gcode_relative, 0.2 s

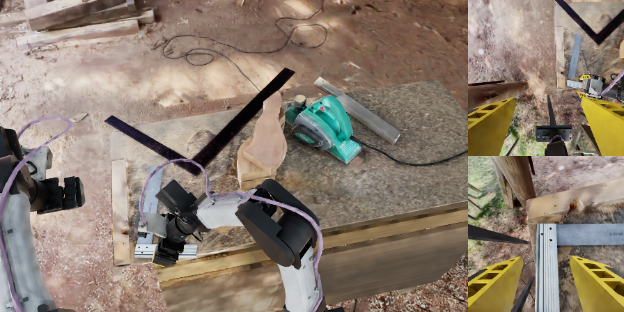R 276 87 38, 10 59 -80, 98 -20 -2, 66. L 279 272 298, 45 -2 -89, 0 -100 3, 94. Camera -249 -9 1003, 62 -12 -77, -20 -98 0

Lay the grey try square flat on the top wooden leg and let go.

T1 G91 G1 X-0.9 Y0.4 Z-6.4 A0.0 B0.0 C0.0 S66.0
